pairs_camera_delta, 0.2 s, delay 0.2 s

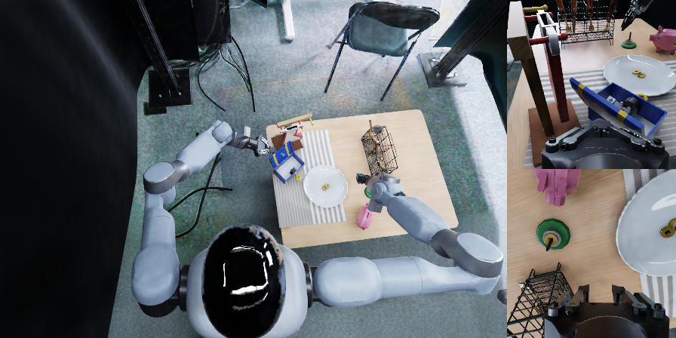R 471 28 1353, 4 -19 98, -98 -18 1, 32. L 106 -75 1398, 81 23 54, -6 95 -31, 0. Camera 1393, 1 -31 -95

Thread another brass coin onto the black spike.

R: position x=-43 y=-1 z=+10 rotation rx=+0.7 ry=+1.9 rz=+16.1 grip=+1 | L: position x=+0 y=+0 z=+0
